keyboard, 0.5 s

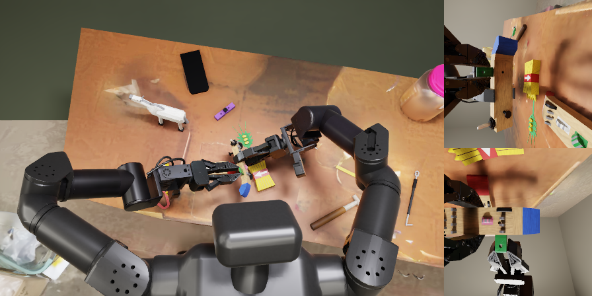R 68 1197 360, -90 33 -28, -35 -94 0, 46. L 55 1148 310, 89 41 20, -26 9 96, 19. Camera 1315, 1 95 32, 100 -1 0

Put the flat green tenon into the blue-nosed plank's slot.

R> a2 r2 x46 L> k1 j1 z15
